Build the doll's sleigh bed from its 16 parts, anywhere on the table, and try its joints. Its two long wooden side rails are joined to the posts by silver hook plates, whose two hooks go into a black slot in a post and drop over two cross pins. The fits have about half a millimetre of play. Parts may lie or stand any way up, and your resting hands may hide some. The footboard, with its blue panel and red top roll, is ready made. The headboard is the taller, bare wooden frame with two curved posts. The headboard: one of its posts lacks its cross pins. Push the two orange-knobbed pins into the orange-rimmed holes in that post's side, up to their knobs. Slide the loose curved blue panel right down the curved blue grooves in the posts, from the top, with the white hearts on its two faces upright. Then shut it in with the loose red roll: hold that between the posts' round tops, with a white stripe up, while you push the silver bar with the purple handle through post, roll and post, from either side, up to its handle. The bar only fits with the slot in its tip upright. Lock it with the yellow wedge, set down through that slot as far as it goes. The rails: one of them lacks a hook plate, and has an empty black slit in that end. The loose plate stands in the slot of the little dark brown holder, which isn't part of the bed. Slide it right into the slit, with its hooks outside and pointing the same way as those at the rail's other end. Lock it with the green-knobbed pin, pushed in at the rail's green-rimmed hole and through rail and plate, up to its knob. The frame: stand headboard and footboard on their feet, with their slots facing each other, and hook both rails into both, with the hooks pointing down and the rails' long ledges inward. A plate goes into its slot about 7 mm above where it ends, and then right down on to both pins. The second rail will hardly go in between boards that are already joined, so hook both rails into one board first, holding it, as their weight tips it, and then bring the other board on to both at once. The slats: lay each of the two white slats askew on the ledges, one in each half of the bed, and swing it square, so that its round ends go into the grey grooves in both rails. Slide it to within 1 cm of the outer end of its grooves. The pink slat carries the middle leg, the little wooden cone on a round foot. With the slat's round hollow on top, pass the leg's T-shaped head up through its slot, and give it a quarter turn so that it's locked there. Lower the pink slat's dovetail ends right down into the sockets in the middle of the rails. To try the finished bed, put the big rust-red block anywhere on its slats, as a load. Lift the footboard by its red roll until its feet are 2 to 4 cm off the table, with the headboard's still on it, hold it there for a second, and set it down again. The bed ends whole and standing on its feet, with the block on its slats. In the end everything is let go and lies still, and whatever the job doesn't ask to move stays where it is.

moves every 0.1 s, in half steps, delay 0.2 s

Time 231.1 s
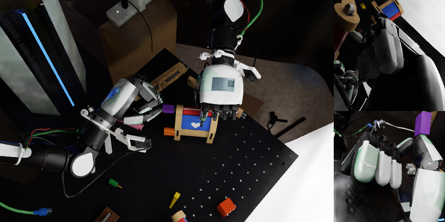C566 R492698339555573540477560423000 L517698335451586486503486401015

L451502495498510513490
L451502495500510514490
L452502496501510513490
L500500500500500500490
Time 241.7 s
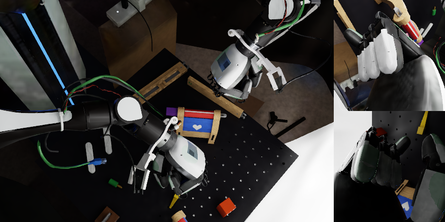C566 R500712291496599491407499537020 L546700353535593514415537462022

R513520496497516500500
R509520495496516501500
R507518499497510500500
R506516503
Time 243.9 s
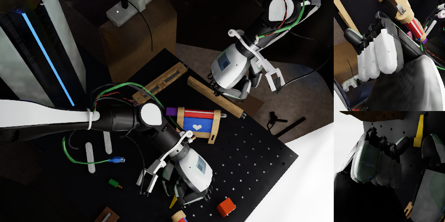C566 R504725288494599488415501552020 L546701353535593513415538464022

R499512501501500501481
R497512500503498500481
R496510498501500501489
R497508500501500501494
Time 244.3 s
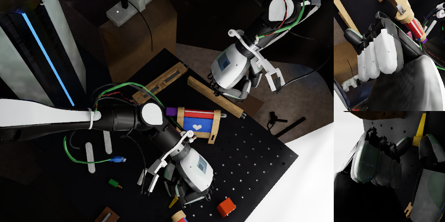C566 R504725288494599488415501552012 L546701353535593513415538464022

R499508501501500501494
R496508498501500501494
R496508498
R496506498
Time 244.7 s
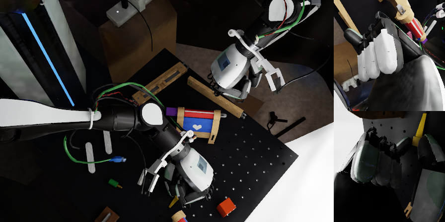C566 R504725288494599488414501552010 L546701353535593513415538464022

R497506500
R497506500
R499508501
R499506501
R497506500
R497506500
R497506500
R497506500
R497506500
R499508501
R499508501
R499486501
R500466500
R508454509507498493494
R520446512512496486494
R526448519519492482494
R528454523525488479494
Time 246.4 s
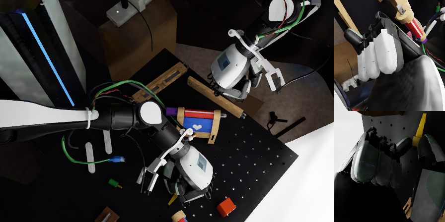C566 R504722290495600492414499551010 L546701353535593513415538464022

R528456526526486478494
R526454525529488478494
R526454525529488478494
R528452523527488477494
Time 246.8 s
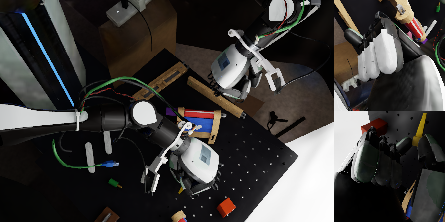C566 R510716297508599511410502544010 L546701353535593513415538464022

R526452525527488477494
R525452526527486479494
R524452522527486479494
R526452519527488479494
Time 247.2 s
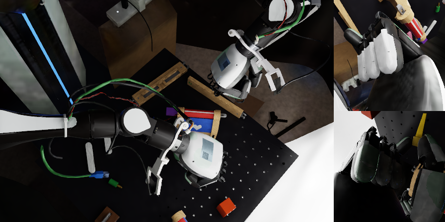C566 R515709303520592533407507537010 L546701353535593513415538464022

R525450518526488481494
R524450519527488482494
R525448526530486482494
R528448532530484482494
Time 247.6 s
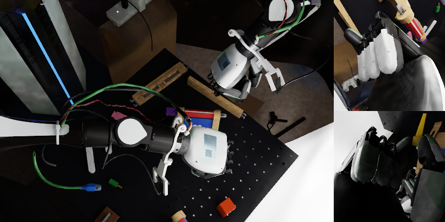C566 R519702310527580554405511530010 L546701353535593513415538464022

R528444532530484485494
R528444532530484488494
R527442537529480489494
R529442539529480489494
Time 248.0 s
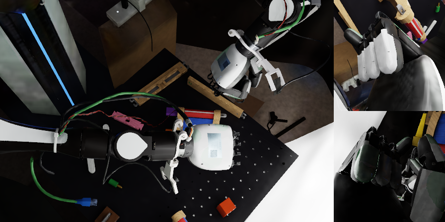C566 R523693316527562573404514524010 L546701353535593513415538464022

R530446543530482491494
R529450547530482494494
R523470542523484495494
R518484533513488496494
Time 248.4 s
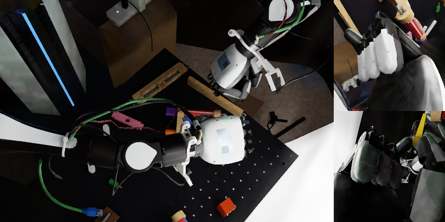C566 R527683323520543588402514515010 L546701353535593513415538464022

R514494526509494497494
R511498520506496500494
R508502517
R508506514
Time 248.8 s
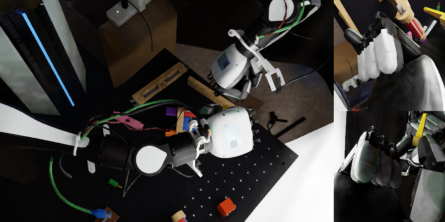C566 R529681328514532593402515510010 L546701353535593513415538464022

R505508514500498497494
R505506511
R504502507
R506496503
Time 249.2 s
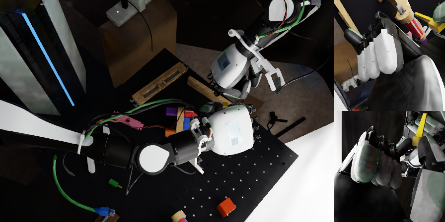C566 R530682330513531594401515509010 L546701353535593513415538464022

R504494502
R504494502
R504494502
R504496502
R501496501
R501496501
hold
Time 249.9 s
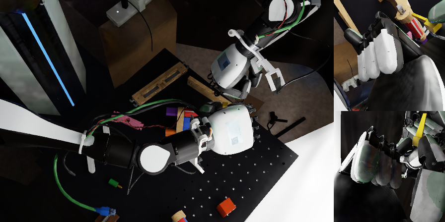C566 R530683331513531594401515509010 L546701353535593513415538464022

hold
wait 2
R500506500503500500494
R500512500506500500494
R503516500507502499494
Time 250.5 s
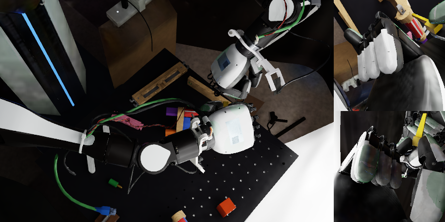C566 R530682331513531594402515509010 L546701353535593513415538464022

R500520500507502499494
R499514501
R499508501
hold
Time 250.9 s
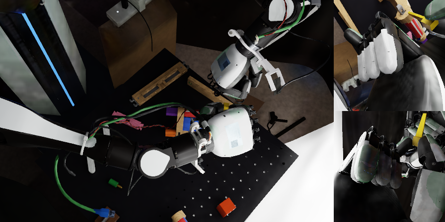C566 R531684331515527595402516511010 L546701353535593513415538464022

hold
hold
R500504503
R498508504
R499512501
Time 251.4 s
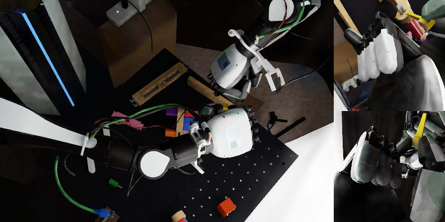C566 R530685331514527595402516510010 L546701353535593513415538464022

R497514500
R497510500
R499504499
hold
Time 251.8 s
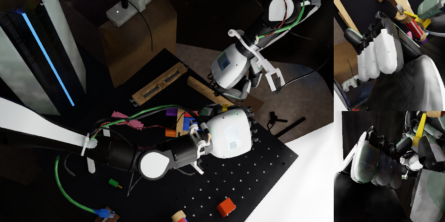C566 R530686331514527595402516510010 L546701353535593513415538464022

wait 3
R500506500
R500510500
R499510501
R499510501
